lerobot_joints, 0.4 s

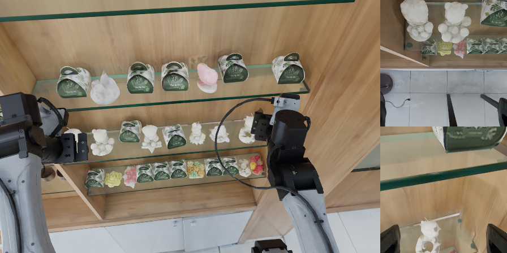R joints -2 51 56 -22 14 4, 319 -281 233, 92 -28 -28, -29 -96 1, 74. L joints 14 76 97 -82 5 11, 278 282 203, 50 2 -87, 3 -100 -1, 98. Camera -118 1 761, 62 -7 -78, -11 -99 0
{"right_j1.pos": -1.9, "right_j2.pos": 51.2, "right_j3.pos": 56.2, "right_j4.pos": -21.5, "right_j5.pos": 14.2, "right_j6.pos": 3.6, "right_grip.pos": 75, "left_j1.pos": 13.8, "left_j2.pos": 76.3, "left_j3.pos": 97.3, "left_j4.pos": -81.7, "left_j5.pos": 5.4, "left_j6.pos": 11.1, "left_grip.pos": 100}

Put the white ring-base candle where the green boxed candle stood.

{"right_j1.pos": 4.3, "right_j2.pos": 49.1, "right_j3.pos": 41.5, "right_j4.pos": -8.2, "right_j5.pos": 22.0, "right_j6.pos": 6.7, "right_grip.pos": 75, "left_j1.pos": 13.8, "left_j2.pos": 76.3, "left_j3.pos": 97.3, "left_j4.pos": -81.7, "left_j5.pos": 5.4, "left_j6.pos": 11.1, "left_grip.pos": 100}
